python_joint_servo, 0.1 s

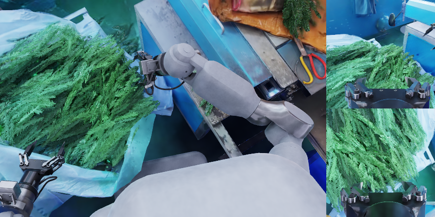R joints -25 61 -21 93 -21 -32 -56, 528 15 39, 33 45 -83, 93 1 37, 88. L joints 120 -70 -69 -136 -27 30 29, 299 324 142, 78 -22 -58, -27 -96 0, 88. Camera 113 -4 1009, 25 -5 -97, -20 -98 0
right.servo_j([-0.440, 1.065, -0.360, 1.618, -0.359, -0.560, -0.981])
right.gripper.move(0.088)
left.servo_j([2.093, -1.219, -1.207, -2.378, -0.475, 0.519, 0.512])
left.gripper.move(0.088)

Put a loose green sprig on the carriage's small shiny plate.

right.servo_j([-0.261, 1.188, -0.501, 1.369, -0.414, -0.468, -1.139])
